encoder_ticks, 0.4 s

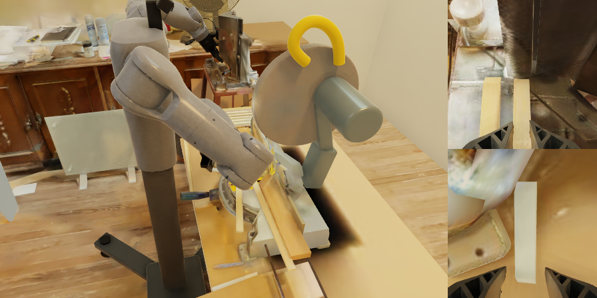R joints -40 -66 -14 -119 136 -38 -73, 178 42 15, 10 14 -98, -42 -89 -17, 24. L joints 54 3 -22 -55 -76 20 -41, 344 680 155, 56 0 -83, 0 -100 1, 10. Camera 24 -890 793, 17 79 -59, 98 -21 0
1595,1300,1888,697,3592,1620,1213,24,2659,2087,1798,1422,1186,2274,1580,10

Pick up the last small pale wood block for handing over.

1595,1300,1887,700,3591,1620,1218,0,2663,2087,1805,1419,1181,2269,1586,25
